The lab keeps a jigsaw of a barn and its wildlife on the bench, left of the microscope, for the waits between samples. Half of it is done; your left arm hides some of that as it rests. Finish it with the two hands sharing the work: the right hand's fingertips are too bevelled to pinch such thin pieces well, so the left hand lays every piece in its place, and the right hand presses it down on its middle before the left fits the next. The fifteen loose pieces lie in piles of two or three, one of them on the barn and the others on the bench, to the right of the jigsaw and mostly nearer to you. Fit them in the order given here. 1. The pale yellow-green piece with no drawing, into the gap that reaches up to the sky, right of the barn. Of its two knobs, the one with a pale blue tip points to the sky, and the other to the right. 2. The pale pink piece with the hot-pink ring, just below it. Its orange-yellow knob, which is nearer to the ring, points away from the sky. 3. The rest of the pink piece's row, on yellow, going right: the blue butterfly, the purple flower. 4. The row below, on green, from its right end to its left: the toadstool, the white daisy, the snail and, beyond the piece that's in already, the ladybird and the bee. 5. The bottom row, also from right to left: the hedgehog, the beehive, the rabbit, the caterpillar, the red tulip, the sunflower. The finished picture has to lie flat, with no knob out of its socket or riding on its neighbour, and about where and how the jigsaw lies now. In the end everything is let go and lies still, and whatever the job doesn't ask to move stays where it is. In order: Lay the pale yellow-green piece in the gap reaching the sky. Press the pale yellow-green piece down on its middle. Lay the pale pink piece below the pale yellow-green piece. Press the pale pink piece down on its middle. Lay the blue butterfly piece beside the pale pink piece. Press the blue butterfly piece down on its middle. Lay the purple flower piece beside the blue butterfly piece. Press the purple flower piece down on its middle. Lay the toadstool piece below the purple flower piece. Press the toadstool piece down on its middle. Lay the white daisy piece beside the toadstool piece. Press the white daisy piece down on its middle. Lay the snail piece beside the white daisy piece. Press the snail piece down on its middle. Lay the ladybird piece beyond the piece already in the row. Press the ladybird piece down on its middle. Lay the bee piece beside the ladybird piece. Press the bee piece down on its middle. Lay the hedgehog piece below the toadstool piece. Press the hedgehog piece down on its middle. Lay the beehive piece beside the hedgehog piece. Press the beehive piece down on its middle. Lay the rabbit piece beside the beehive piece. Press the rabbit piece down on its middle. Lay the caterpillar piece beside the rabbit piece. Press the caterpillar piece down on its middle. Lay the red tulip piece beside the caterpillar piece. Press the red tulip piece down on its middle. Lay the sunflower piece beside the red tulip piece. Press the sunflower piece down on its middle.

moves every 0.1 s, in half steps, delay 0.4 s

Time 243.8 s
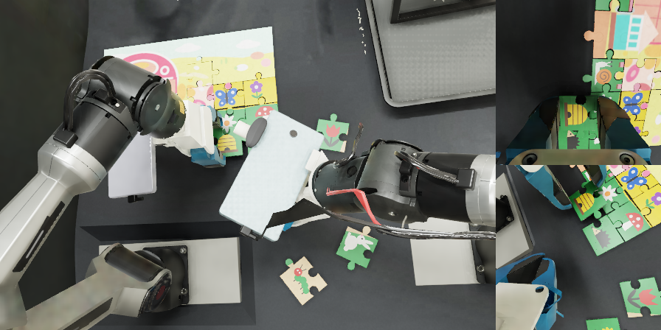C575 R476667273446584507541519589000 L456669298502600510494491599045

L505508491
L505506491
L502504494
L501502496
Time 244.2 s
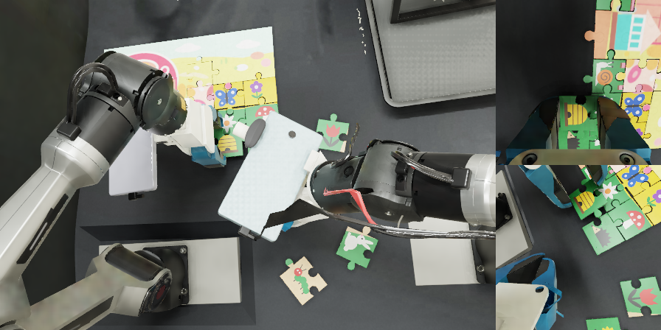C575 R476667273447584507541519589000 L456669298502600508494492599045

hold
hold
hold
hold
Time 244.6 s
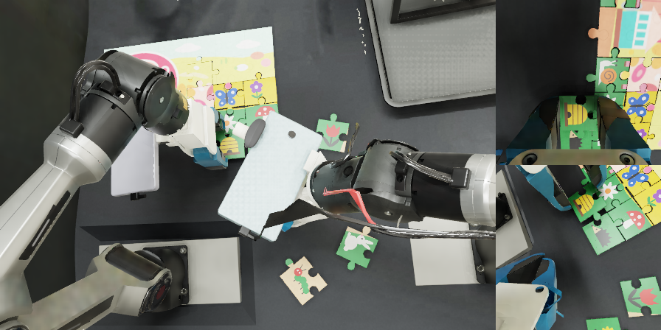C575 R476667273447585507541519589000 L457670297503600506493494600045

L501498498504500501500
L501496498508500499500
L500498500507500501500
L500500503504498501500
L501504506499498502500
L501508506495498503500
L502508507493500502500
L502506510494498501500
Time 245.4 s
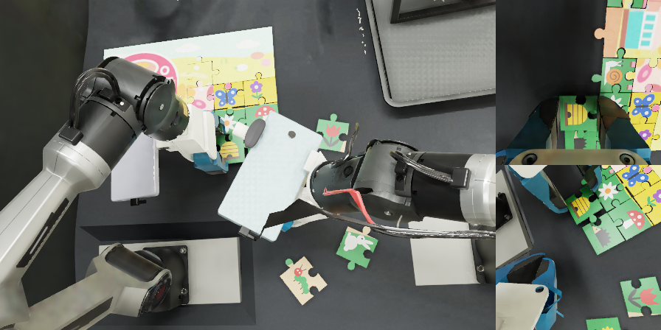C575 R476667273447585507541519589000 L457670296503600506493494600045

L501504506494500501500
hold
L500500503
L500498503497498500500
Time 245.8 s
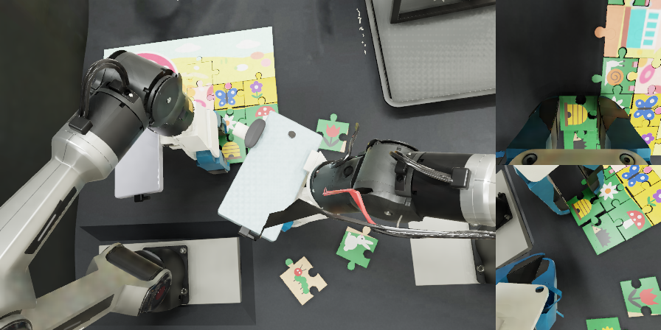C575 R476667273447585507541519589000 L457672296501600503493497600045

L502498504
hold
hold
hold
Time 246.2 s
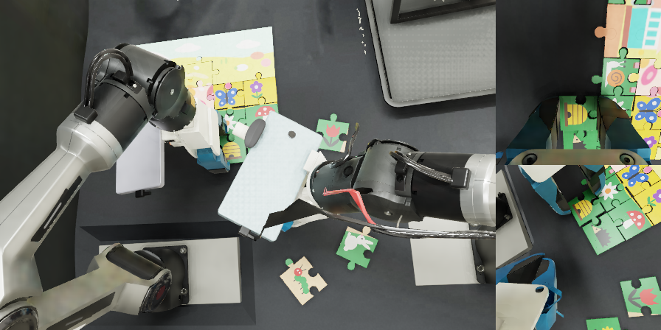C575 R476667273447585507541519589000 L457672296501600501493499600045

hold
hold
hold
hold
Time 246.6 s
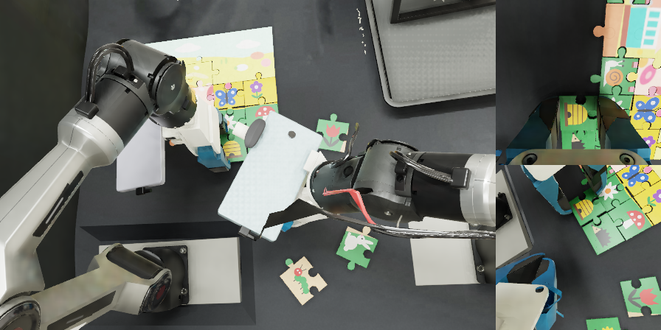C575 R476667273447585507541519589000 L457672297501600500493500600045

L500500500500500500514
L500500500500500500506
hold
hold
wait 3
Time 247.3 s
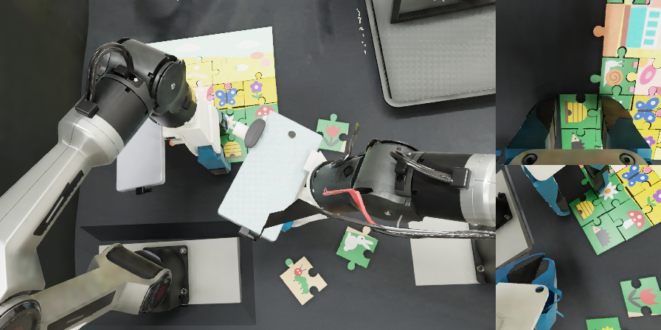C575 R476667273447585507541519589000 L457672297501600500493500600053

L500498500501500498500
L502494501
L502486504508500496500
L504478508511500496500
L495462519518494491500
L485454527522488490500
L450448544525472489500
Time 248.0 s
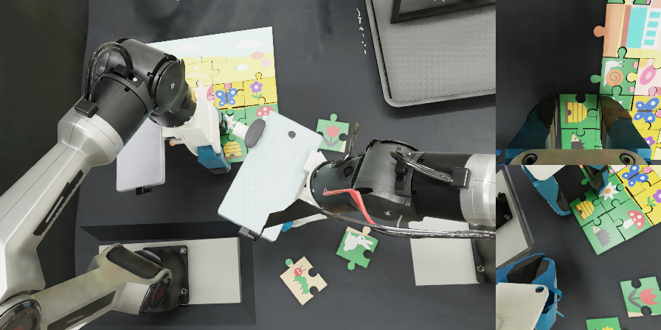C575 R476667273447585507541519589000 L457672297501600500492500600051

L421448554526456488500
L386454556525442489500
L368460552522436492500
L371472536519440495500
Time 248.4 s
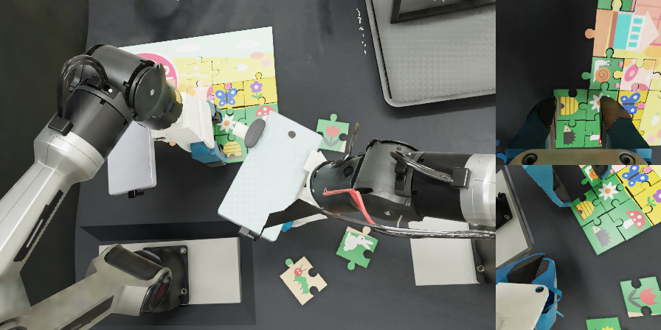C575 R476667273447585507541519589000 L456666300505599509487492599051

L383478528515446497500
L411482519514460499500
L433488512511470499500
L464490512510484501500
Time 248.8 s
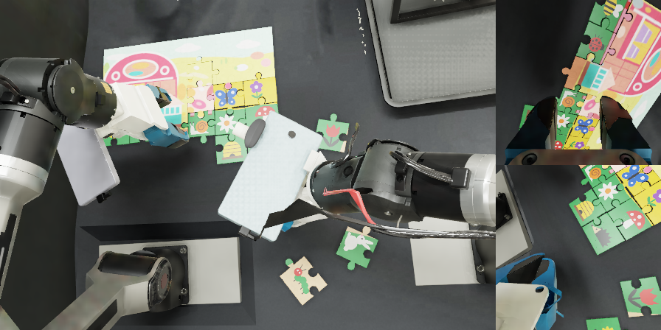C575 R476667273447585507541519589000 L437660307505598521455483588051

L484492510507492501500
L495494509506498499500
L498496509
L498496509
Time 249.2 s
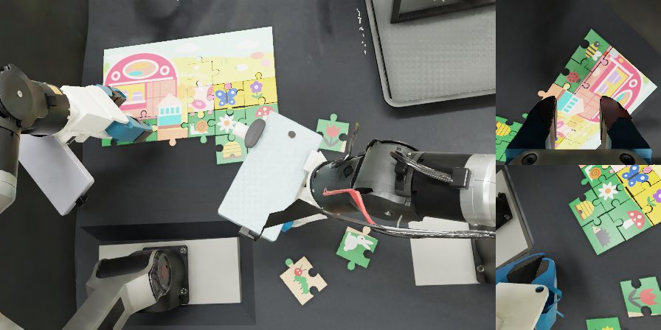C575 R476667273447585507541519589000 L423658309500597526436480574051

L498496509
L499496507
L499498504
hold
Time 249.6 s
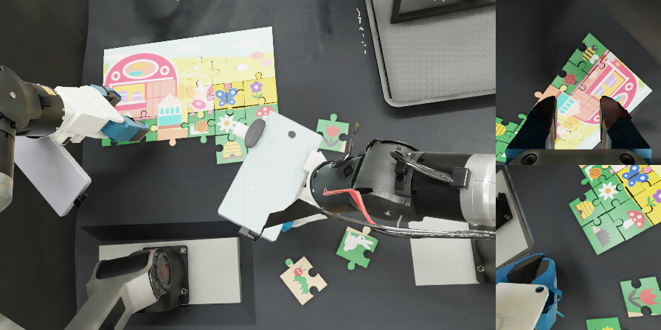C575 R476667273447585507541519589000 L422658309500596527434480573051

hold
hold
R485490511501498498500
R470482524504496495500
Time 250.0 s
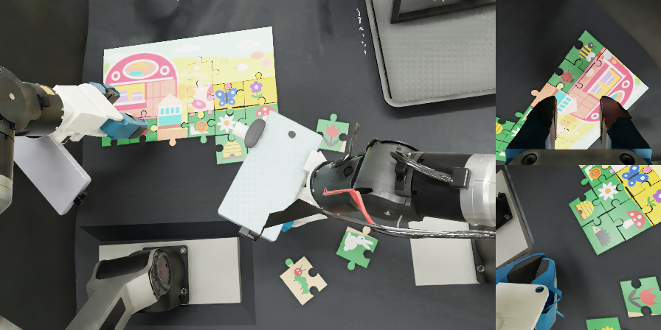C575 R476667273447585507541519589000 L421657310500596529435478572051

R447470547509492492500
R436466567512492489500
R432472591514490483500
R433480605516490477500
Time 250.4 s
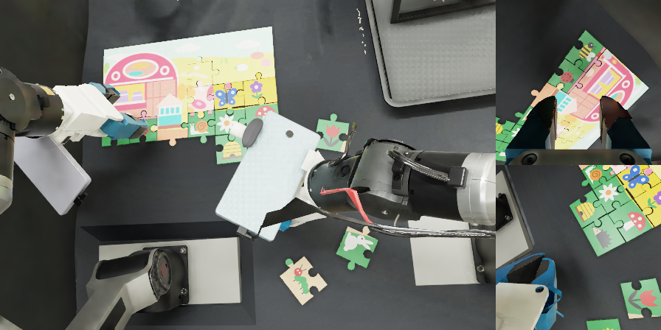C575 R475667273447585507541519589000 L421657310500596529435478573051

R452510601515492473500
R471534591510494472500
R494548557505498475500
R508548530499498479500
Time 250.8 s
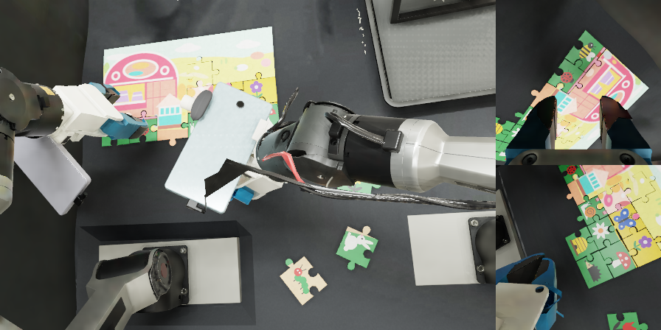C575 R462661285452587509538511592000 L421657310500596529435478572051

R515542510497498485500
R515536504497500487500
R514530502498500490500
R514528502499500492500
